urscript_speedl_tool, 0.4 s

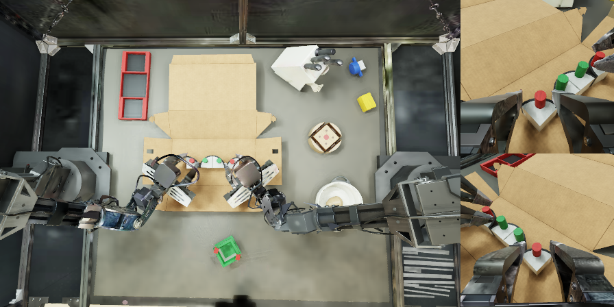R -18 809 61, -53 53 67, 79 1 61, 32. L -135 811 65, 53 54 66, 78 -1 -62, 33. Camera 860, -3 99 10, 100 3 0

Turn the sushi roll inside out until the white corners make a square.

speedl(in_tool([-0.001, 0.000, 0.000, 0.00, 0.00, 0.00]), a=5) # right
rq_move(141) # right
speedl(in_tool([0.000, 0.000, 0.000, 0.00, 0.00, 0.00]), a=5) # left
rq_move(142) # left
